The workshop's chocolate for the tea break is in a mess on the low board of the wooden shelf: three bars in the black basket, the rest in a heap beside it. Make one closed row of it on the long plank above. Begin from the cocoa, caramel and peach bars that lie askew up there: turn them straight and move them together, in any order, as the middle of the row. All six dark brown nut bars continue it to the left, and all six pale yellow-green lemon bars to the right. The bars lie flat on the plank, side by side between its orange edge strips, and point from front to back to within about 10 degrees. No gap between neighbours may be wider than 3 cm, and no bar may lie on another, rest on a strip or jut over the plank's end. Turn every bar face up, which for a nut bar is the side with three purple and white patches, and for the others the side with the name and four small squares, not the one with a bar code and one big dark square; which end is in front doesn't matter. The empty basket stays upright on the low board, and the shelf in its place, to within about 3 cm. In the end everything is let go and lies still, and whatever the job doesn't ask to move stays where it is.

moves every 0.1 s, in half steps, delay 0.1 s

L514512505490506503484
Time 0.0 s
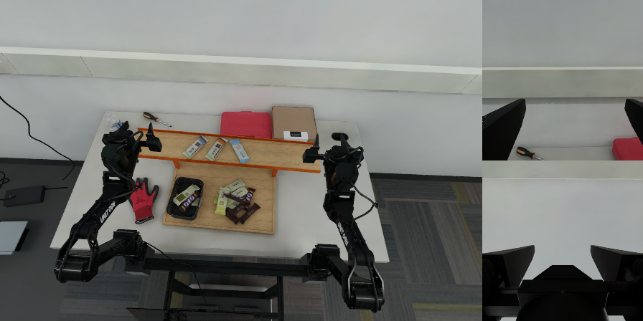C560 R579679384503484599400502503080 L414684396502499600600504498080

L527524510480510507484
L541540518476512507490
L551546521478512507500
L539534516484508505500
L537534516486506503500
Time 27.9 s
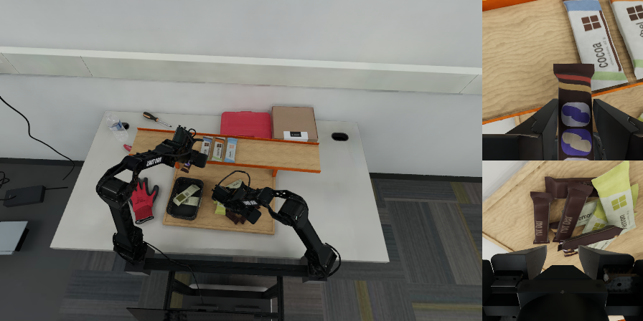C560 R507777356519589541421489560045 L451748403511587548594507467027

R505512480496506502500 L501486556500488500490
R508518473494508502500 L502478572500486500490
R505512484498506502500 L501486546500492500490
R501510488498504502500 L500498538500492500490
R503510490496504502500 L501504546500490500490
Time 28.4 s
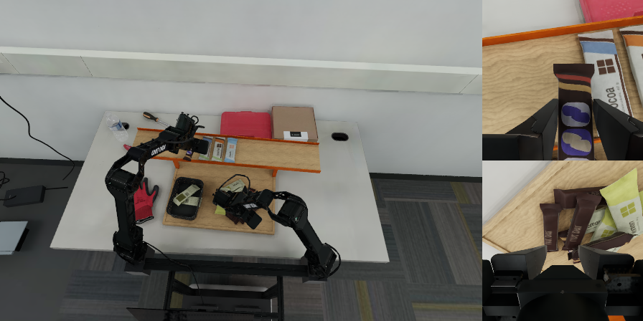C560 R509780351519591537424489565045 L451745416507587549596507474027

R503510488496504502500 L501500550500490500490
R501508490496504502500 L502500540500492500490
R504508494 L502500526500494500490
R504508494498504500500 L501510518500492500490
R504508494498504500500 L499514512500492500490
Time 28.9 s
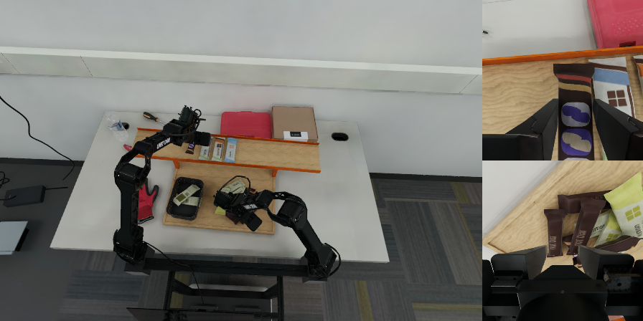C560 R509781349518592535427489567045 L452746425503587549598507482027

R502508492498504502500 L501516510500494500490
R502506494 L500512508500496500490
R504506492498502500500 L500510508500496500490
R502504494498502500500 L500508508500496498490
R502504494498504500500 L502510508500496498490
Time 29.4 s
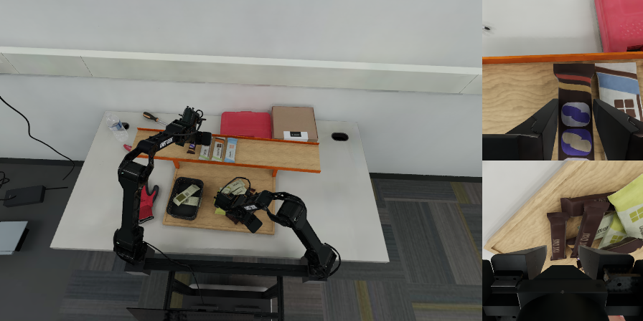C560 R509783348518593533429489569045 L452750427501587549599507486027

R504506494 L500510508500496500490
R502504498 L500506504
hold
hold
hold
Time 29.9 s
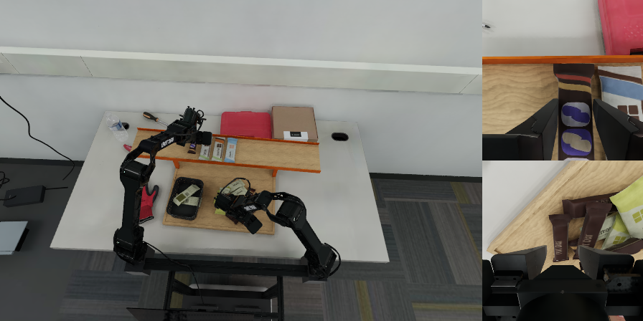C560 R510783347519593532430490571045 L452751428500587549599507488028

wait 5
R498520500500500502500 L500514500496500494490
R498542502502500504500 L500526500491500491490
R498548500 L500528500494500492490
R500542500 L502524498
R502534500 L502518498
R500528500 L502514498
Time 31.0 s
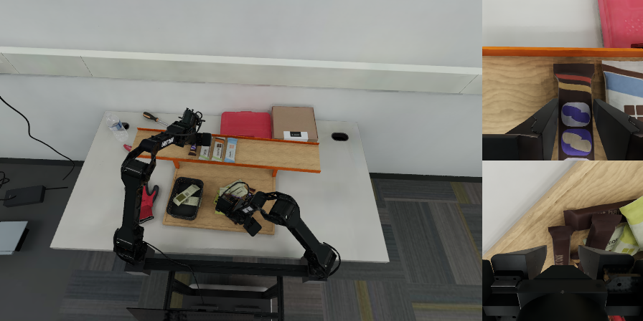C560 R510793347517593533430488570045 L452756428504589546599502489028

R498516502 L500508498
R500512502 L500504498
R500508500 L500506498498500500514
L500504498498500502511
R502502500500500500469 L500502498500500502507
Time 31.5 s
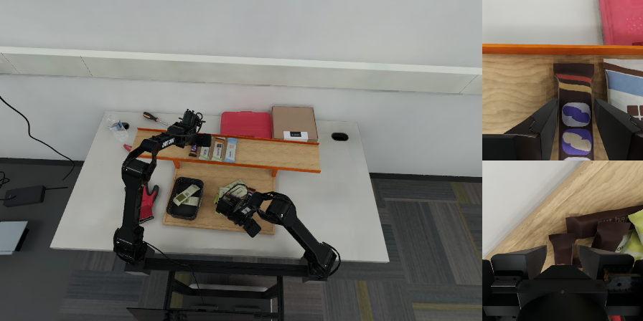C560 R509796347517593533430488570045 L452757428503589546599502489033

R502500500500500500469
R502502500500500500480
R500500500500500500486
R500500500500500500486
R500500500500500500486
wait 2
L498492500
L498484500
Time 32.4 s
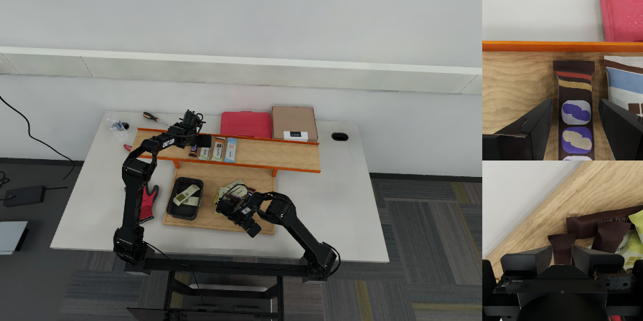C560 R510796347517593533430488570029 L452758428503589546599503489037

R500490500 L498470502502498492500
R500478500 L500462502503496486500
R496464500503500510490 L498456496502492474517
R494456500507498520490 L500452492504490466517
R488448501512496527490 L493454486504488460511
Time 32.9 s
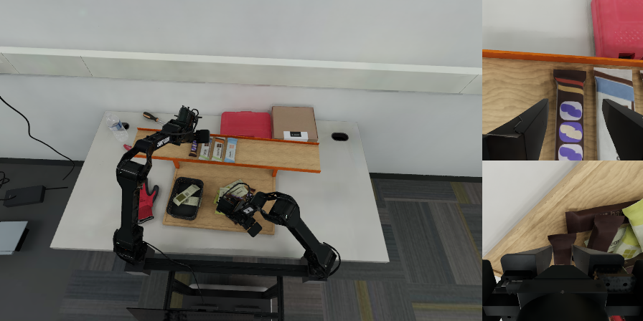C560 R509791347513593534430484570029 L451749428512587548599491493047

R482442499514494529490 L489458479502488460500
R474438500514494531490 L486464471502492460500
R470436500514494531490 L486466465502494460500
R468436506514494531490 L486474461502494460500
R466436508514494531490 L487478457500494460500
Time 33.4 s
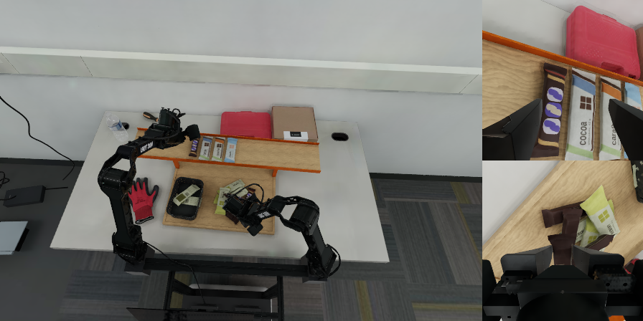C560 R503777347487589545435459564029 L448739422536577552590457501053

R467438512512494533490 L493482452497496458500
R467438516512494533490 L497484450497498458500
R465440520514494531490 L501488450496500460500
R465438522514494531490 L505488450496502460500
R468440528514494531490 L511490449494504460500
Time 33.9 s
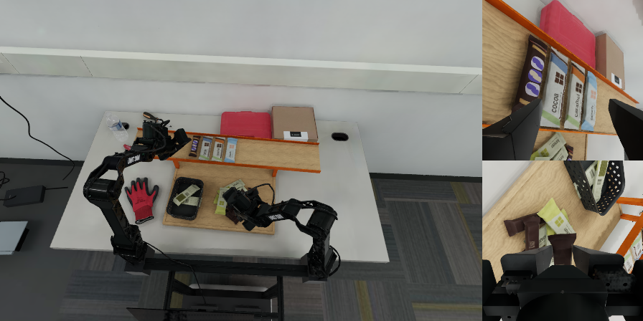C560 R495761351462576553447435555029 L446735410559561552570428506053

R470442530514494531490 L515492449493506458500
R470444532514494531490 L521492453492508460500
R470444536514494533490 L525494452492512460500
R472446538514494533490 L529492456490514463500
R472448540514494531490 L535494456488516463500
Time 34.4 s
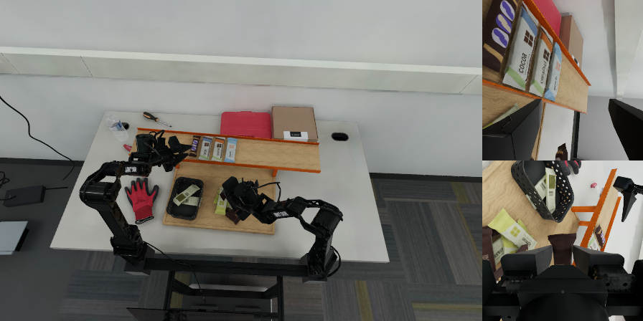C560 R487748359443558558463419545029 L450733399578542546544410507053

R475450542514494531490 L538494464488518465500
R473448542514494531490 L540494465488520467500
R473450544514494531490 L542494471486524471500
R473452546514494531490 L546496473484526473500
R477458544514494533490 L549496479484530475500
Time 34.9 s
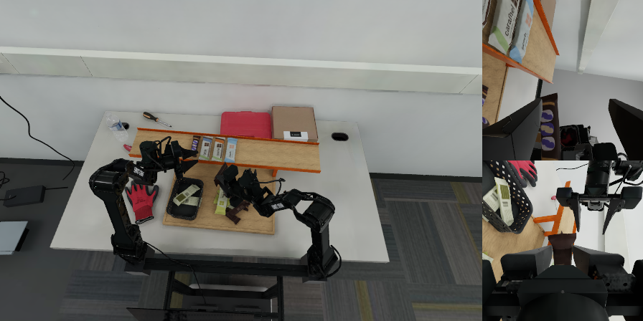C560 R480735370426530560488406532029 L461731390595518527515402514053

R480464537514494529490 L547496485487530479500
R487478523509496519490 L530498492491520489500
R489484519507498518490 L526498494494514494500
R489486519507496520490 L526498496496510494500
R489482517509496521490 L526500498494510494500
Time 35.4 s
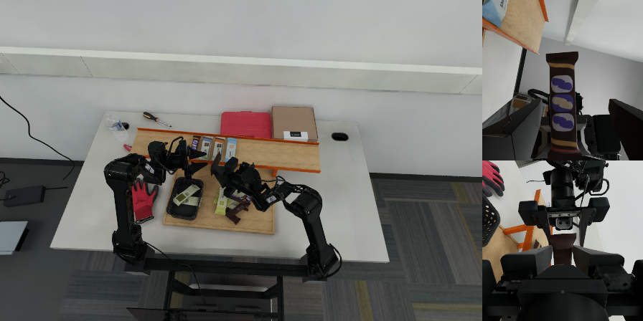C560 R475728378420509559507403524029 L470730388599506508505402521053

R495490508505498512490 L520500497496506498500
R498498502 L516498499
L514500499
L514498499
L508498500
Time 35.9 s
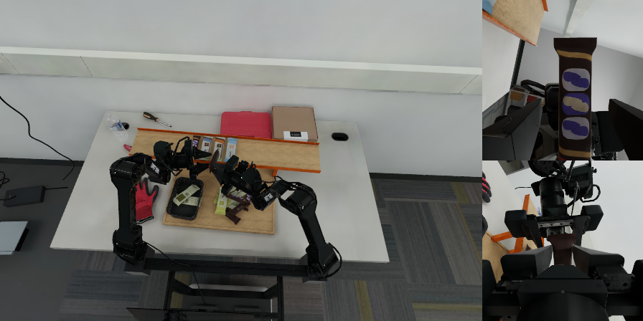C560 R474727379418501558514403522029 L475730387600505504504403523053

L506498502
L510500499
L512500499
L508500500
hold
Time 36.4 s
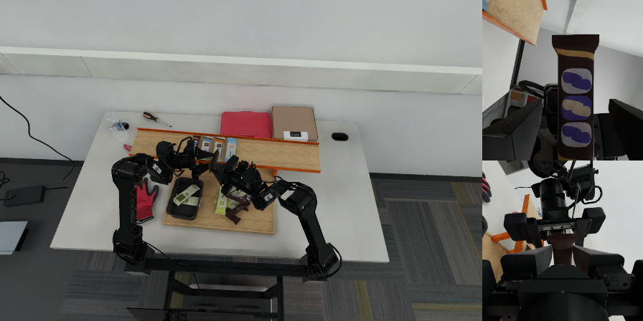C560 R474727379418501558514403522029 L477730387600505504504403523053

hold
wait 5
L500500504
L501502510
L500502506500500500460
L500500502500500500460
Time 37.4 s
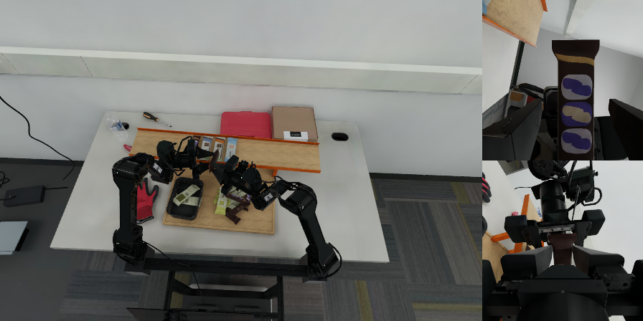C560 R474727379418501558514403522029 L478730388600505504504403523048

L500498500500500500472
L500500500500500500486
L500500498500500500486
L500500498500500500486
R500498500500500500523
R500498500502500500523
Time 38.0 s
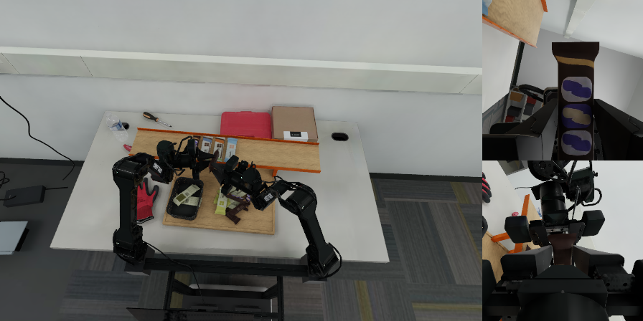C560 R474727379418501558514403522030 L477730388600505504504403523028

R500500500500500500517
hold
hold
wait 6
R510500495 L492500502502496500490
R519500491 L484500503504492502490
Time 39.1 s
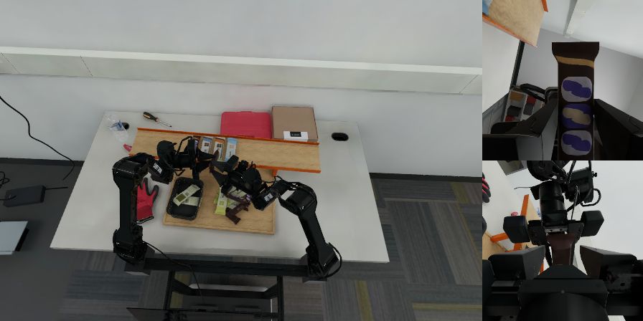C560 R475727379418501558514403521049 L477731388600505504504403523028

R535506486501498490500 L475502512509480511490
R541506481505494480500 L471504518513470519490
R553516483506492470515 L468508528513468523490
R559522482506492464515 L468510538514472525490
R563526484506490462509 L473510542512476531490
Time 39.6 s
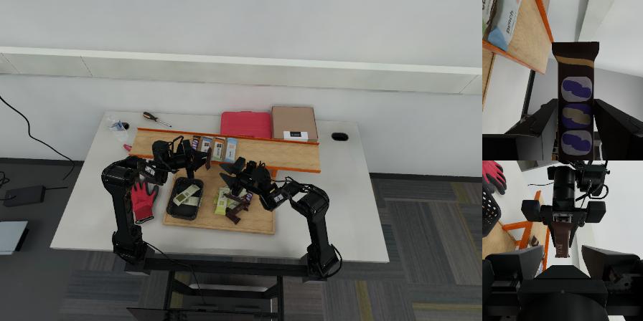C560 R485728376417511555499402519058 L471732392595517525513402517028

R561528484506490462500 L475510544510476533490
R563524488508490461500 L477510544510480535490
R563524488508490461500 L477512546510484535490
R563522488508490461500 L477512544508488538490
R565522488508490461500 L475512544508490540490
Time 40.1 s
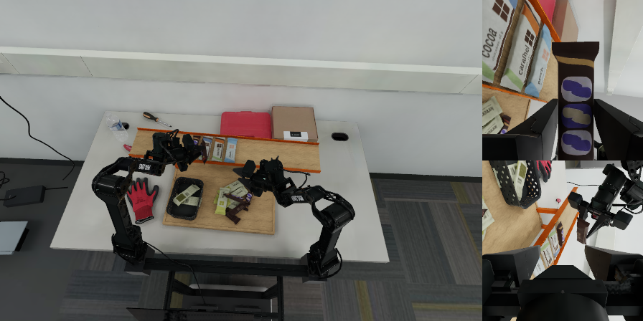C560 R499733373420533549468406512063 L465734401582539541537408513028

R567520488506490462500 L475512542506492540490
R566516490506490462500 L473512544504494540490
R568514490508490461500 L473512542503496542490
R568514490508490461500 L472516540503500542490
R568514490508490461500 L472516538501502542490
